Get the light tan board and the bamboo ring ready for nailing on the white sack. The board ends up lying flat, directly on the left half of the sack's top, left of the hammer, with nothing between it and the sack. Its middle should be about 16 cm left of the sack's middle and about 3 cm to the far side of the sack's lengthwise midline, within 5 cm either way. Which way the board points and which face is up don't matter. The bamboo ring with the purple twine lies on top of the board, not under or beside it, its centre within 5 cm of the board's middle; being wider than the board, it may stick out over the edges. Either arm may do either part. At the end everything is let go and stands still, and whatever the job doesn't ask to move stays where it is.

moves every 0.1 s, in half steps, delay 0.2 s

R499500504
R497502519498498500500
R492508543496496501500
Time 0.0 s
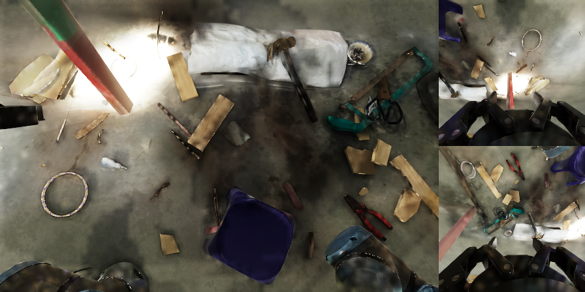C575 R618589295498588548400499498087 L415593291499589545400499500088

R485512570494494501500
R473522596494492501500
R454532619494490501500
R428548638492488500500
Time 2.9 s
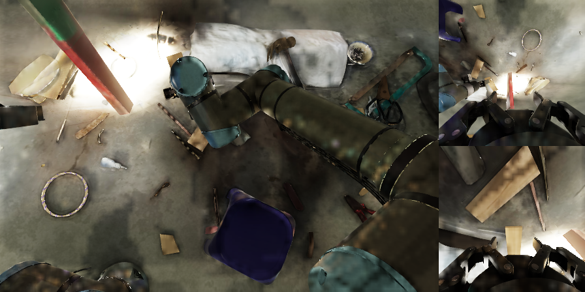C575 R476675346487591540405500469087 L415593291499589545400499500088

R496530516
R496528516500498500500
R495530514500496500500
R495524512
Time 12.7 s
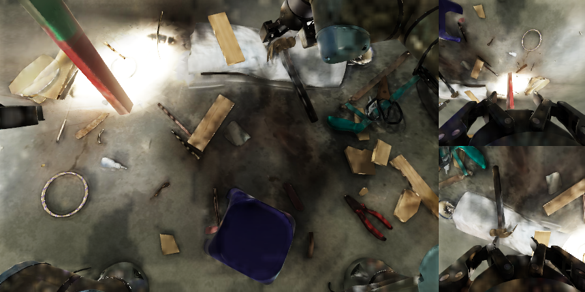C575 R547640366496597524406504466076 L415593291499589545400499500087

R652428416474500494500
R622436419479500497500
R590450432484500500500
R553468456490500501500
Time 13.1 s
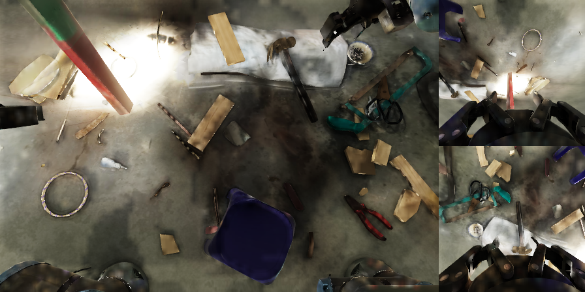C575 R577626352500600506406502466076 L415593291499589545400499500087

R522488482
R505498497
hold
hold
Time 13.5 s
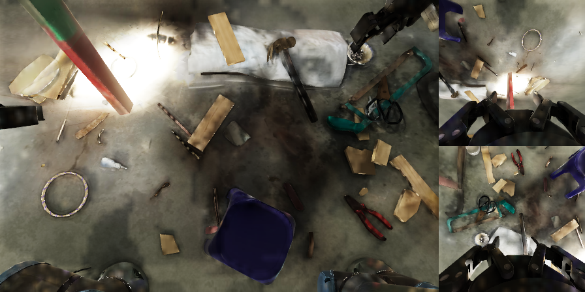C575 R587621345500600500406500466076 L415593291499589545400499500087

hold
L497520505496500501500
L488578511488500503500
L475660515478500504500
L459732502468498504500
L444776473462498504500
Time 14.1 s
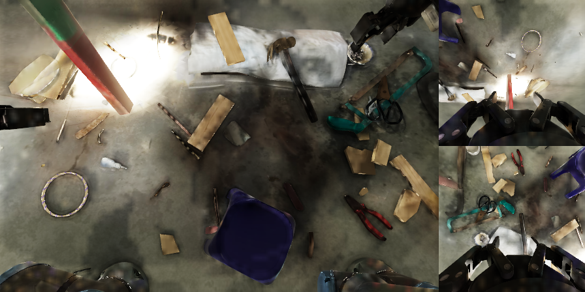C575 R587621345500600500406500466076 L414602292498591541400498500087

L437790431457498501500
L437776392458498496500
L450736370463498493500
L464680375471498493500
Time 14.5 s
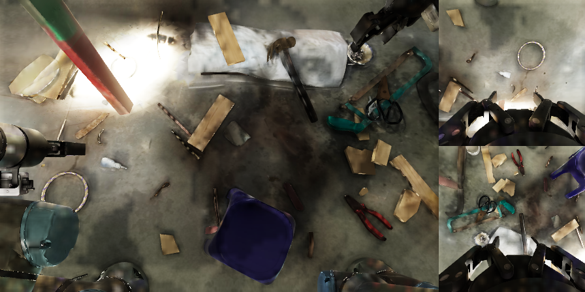C575 R587621345500600500406500466076 L404651285496598517400497499087

L482610412483500496500
L492546461491500498500
L498510490
L500500500
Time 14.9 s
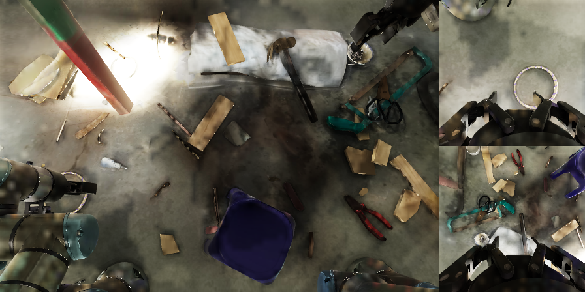C575 R587621345500600500406500466076 L398681266500600501400500499087

hold
hold
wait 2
L500508500500500500460
L498518500500500500460
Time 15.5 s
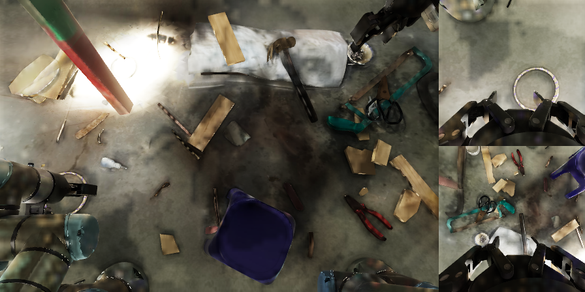C575 R587621345500600500406500466076 L398682265500600500400500499087

L498524499500500500460
L497526497500500500468
L499526496500500500484
L500528498500500500491
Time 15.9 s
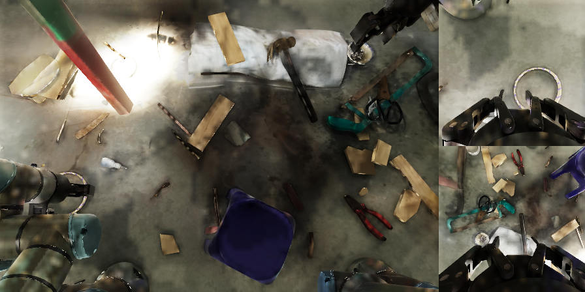C575 R587621345500600500406500466076 L398685265500600500400500499051

L500520500
L500516500
L500508500500500500462
L500504498500500500462
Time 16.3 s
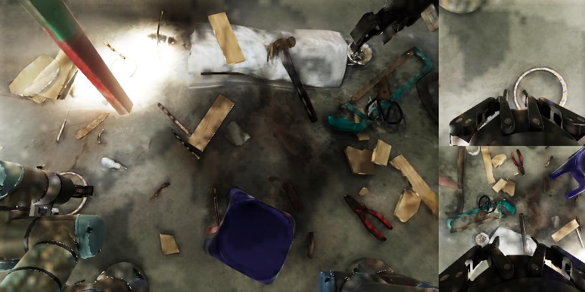C575 R587621345500600500406500466076 L398689265500600500400500499038

L500500500500500500463
L500500500500500500479
L500500500498500500495
hold
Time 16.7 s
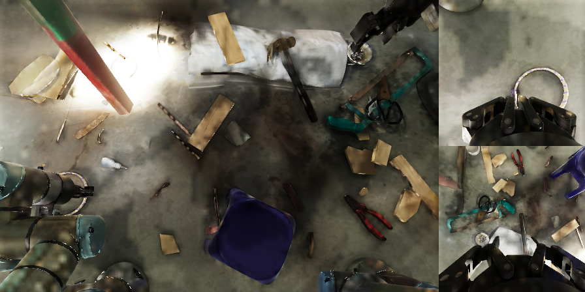C575 R587621345500600500406500466076 L398690265500600500400500499004

hold
hold
hold
hold
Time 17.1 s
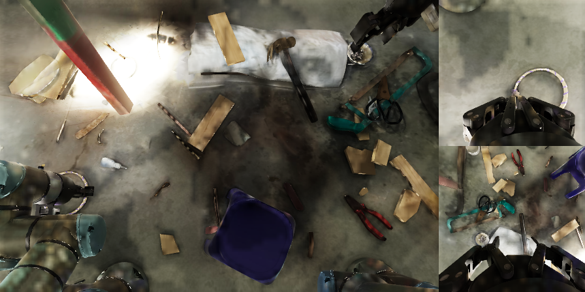C575 R587621345500600500406500466076 L398690265500600500400500499002

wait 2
L500488500
L500476500
L500466500
L500466500
L498466500
L499466502
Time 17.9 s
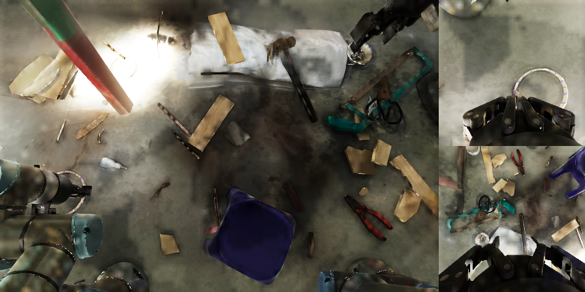C575 R587621345500600500406500466076 L398686265500600499400500499002

L500468500
L500476500
L500488500
hold
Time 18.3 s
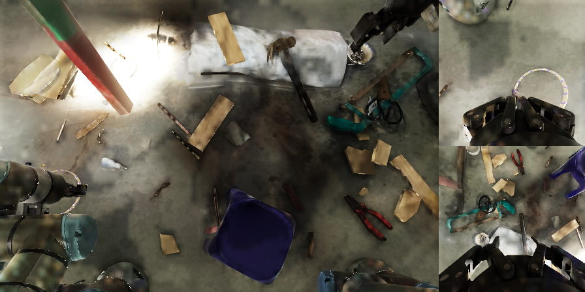C575 R587621345500600500406500466076 L398680265500600499400500499002

hold
hold
L510490514502504500498
L538462550502520500498
L584424594500540500498
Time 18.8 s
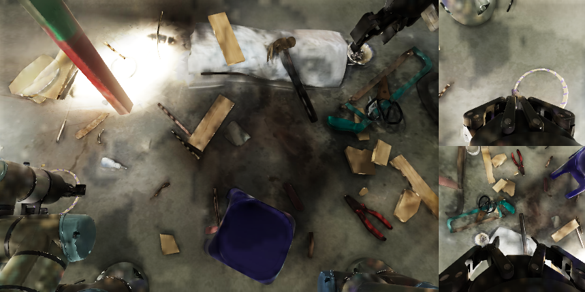C575 R587621345500600500406500466076 L398679265500600500400500499002

L633388625500558500498
L675362627500570500498
L705346608500576500498
L715344575498574500498
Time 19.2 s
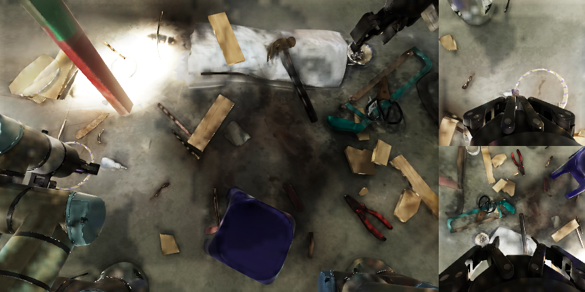C575 R587621345500600500406500466076 L415664282500600500403500525002

L703358541498568500498
L665384514500554500498
L605426500500536500498
L547468496500516500498
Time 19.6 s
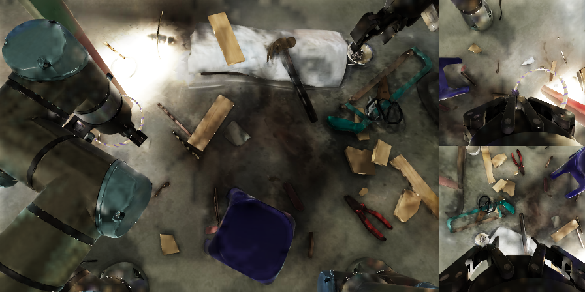C575 R587621345500600500406500466076 L452636295500600500424500565002

L510494499
hold
hold
hold
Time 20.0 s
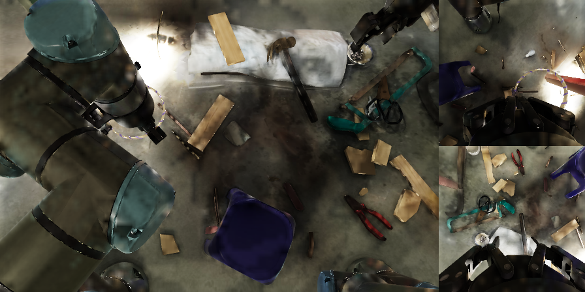C575 R587621345500600500406500466076 L462629295500600500432500573002

L506500509
L522494529
L545486563500504500498
L568484596500508500498
L588490624500510500498
L603500645500510500498
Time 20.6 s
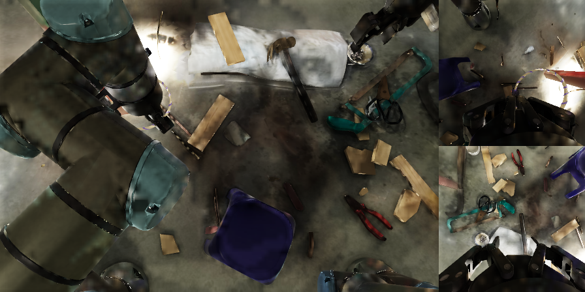C575 R587621345500600500406500466076 L467628303500600500433500574002

L611516659500512500498
L614534665500514500498
L615554667500514500498
L609570658500512500498
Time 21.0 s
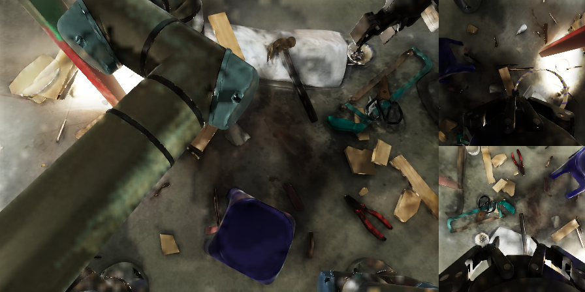C575 R587621345500600500406500466076 L486628329500600500439500579002

L599582644498510500498
L584586625498510500498
L567582601498508500498
L547568572500506500498
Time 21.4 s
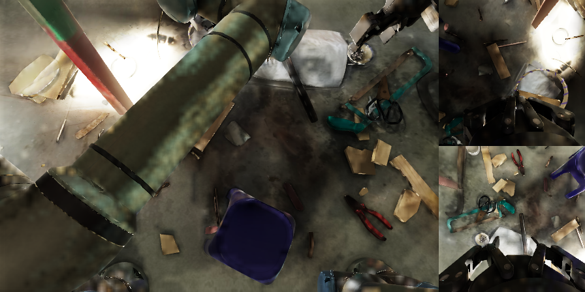C575 R587621345500600500406500466076 L506641358500600500445500584002

L530546544
L511522520
L501506506
hold
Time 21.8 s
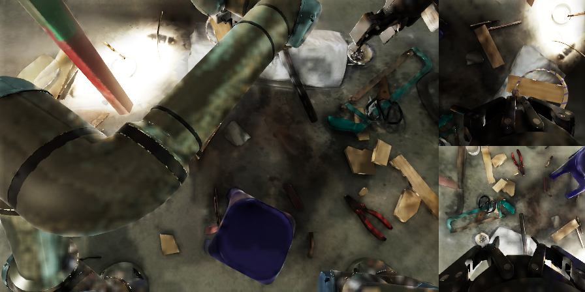C575 R587621345500600500406500466076 L514652370500600500448500586002

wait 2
L496510501
L494518501
L494528501
L498530500
L500524500
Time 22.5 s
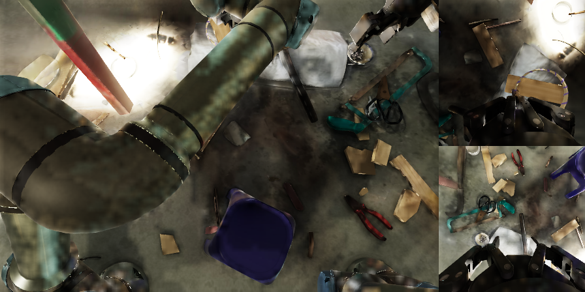C575 R587621345500600500406500466076 L514654371500600500448500586002

L500518500
L500512500500502500532
L500510500500502500532
L500504500500500500532
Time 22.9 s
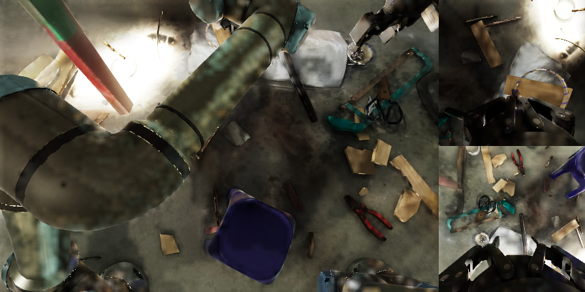C575 R587621345500600500406500466076 L514657371500600500448500586002

L500504498500500500519
L500492498498500500505
L500478500
L500466500
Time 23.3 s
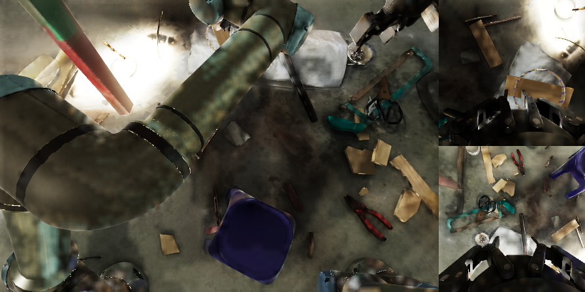C575 R587621345500600500406500466076 L514658371500600500449500586034

L500470500
L500466500
L497464495502500500540
L493466487502500500540
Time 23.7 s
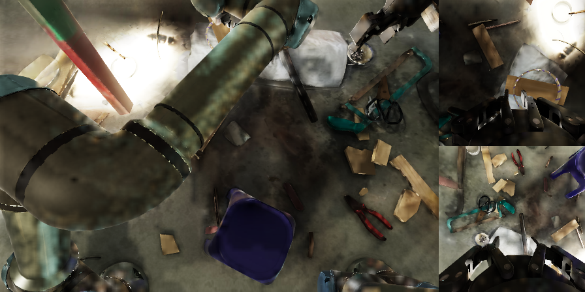C575 R587621345500600500406500466076 L514653371500600499449500586034

L491470482502500500540
L493470481500500500540
L493470481500500500527
L493470481500500500515
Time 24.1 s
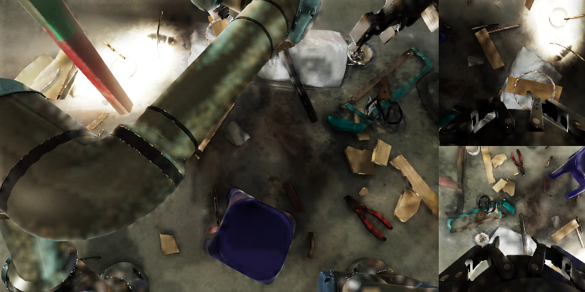C575 R587621345500600500406500466076 L513648369500600500449500586067

L495470481
L493470481
L497478486
L498490492
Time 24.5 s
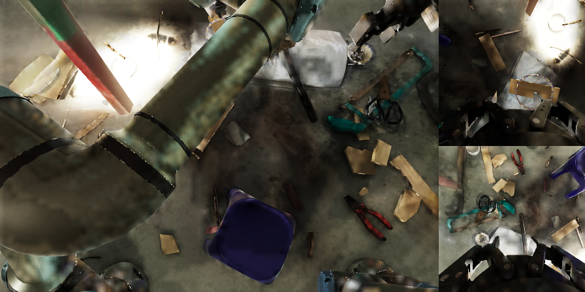C575 R587621345500600500406500466076 L511643366500600500449500586087

L501498498
hold
L502496500
hold
